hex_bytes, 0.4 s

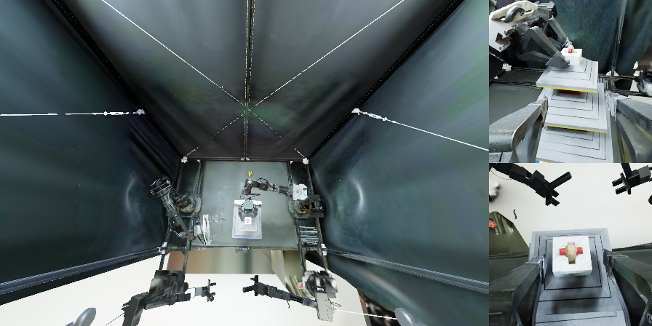R 28 855 49, -3 50 -86, -100 0 3, 56. L -104 852 15, 98 4 18, 18 -4 -98, 60. Camera 1234, 1 90 43, 100 -1 0

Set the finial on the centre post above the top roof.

7E57E473780A7F981B1D180080080080080080011E
